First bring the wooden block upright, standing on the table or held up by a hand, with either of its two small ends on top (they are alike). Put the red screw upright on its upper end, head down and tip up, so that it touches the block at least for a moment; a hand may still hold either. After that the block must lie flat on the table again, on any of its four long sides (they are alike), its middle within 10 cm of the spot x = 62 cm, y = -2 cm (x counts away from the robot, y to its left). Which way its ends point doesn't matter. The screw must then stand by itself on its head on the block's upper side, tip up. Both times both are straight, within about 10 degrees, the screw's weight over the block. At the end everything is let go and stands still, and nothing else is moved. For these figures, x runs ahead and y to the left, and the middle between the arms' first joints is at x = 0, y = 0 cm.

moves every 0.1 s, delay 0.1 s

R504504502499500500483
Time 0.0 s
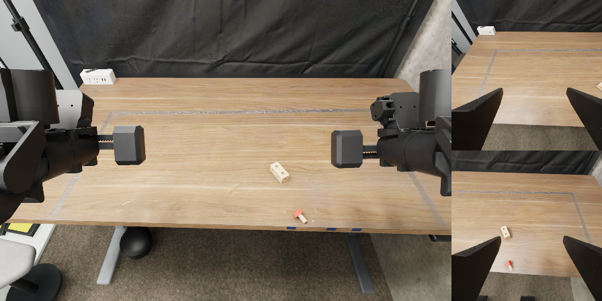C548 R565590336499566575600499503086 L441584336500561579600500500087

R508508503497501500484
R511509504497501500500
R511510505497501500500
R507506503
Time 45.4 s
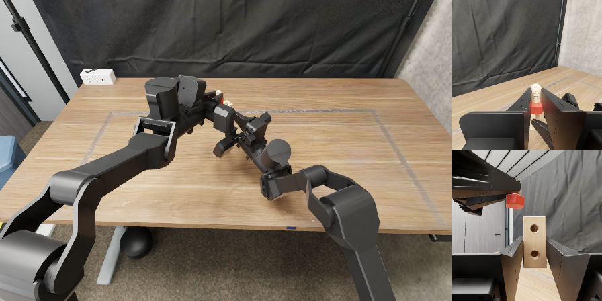C548 R494609388439460569575501567022 L494592385557511582582501443009

R496502500500499500490 L500496503501500498491
R496502501 L500496503502501498491
R495501500 L501495502502501498491
R496502500 L500495503501500498491
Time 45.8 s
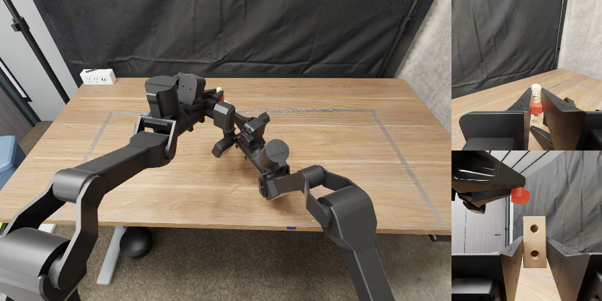C548 R493610388439460568574501567022 L494591386558508581582499442009

R496502500 L501495503501500498491
R496502501 L501495503502501498491
R496501500500499500490 L501497502
R498500500 L501497501
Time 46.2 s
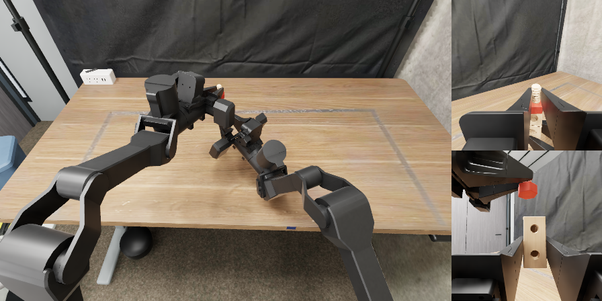C548 R492610388439460568574501567022 L494590387558505581581498442009

L500498500
hold
hold
hold
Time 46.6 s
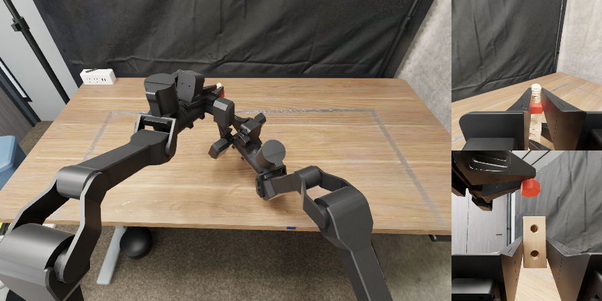C548 R491610388438460568574501568022 L494590387558505581581498442009

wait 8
L501501501
L501504501
L501504501
L501506501
L501506501
L501505501
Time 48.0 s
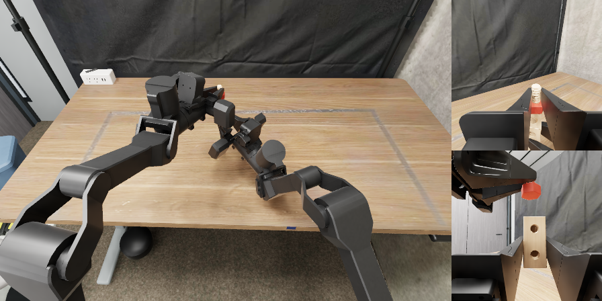C548 R491610388438460568574501568022 L494591387558505581581498442009

L501505501
L501506500
L500506501
L500506501
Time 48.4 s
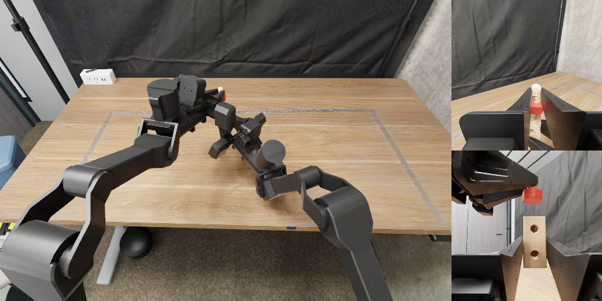C548 R491610388438460568574501568022 L495593388559505581581498441009

L500505500
L500504500
L501504501
L501504501
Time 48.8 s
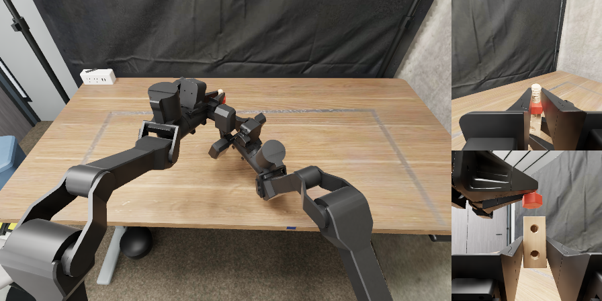C548 R491610388438460568574501568022 L495595388558505581581498442009

L500506501
L500505500
L500504500
L500504500
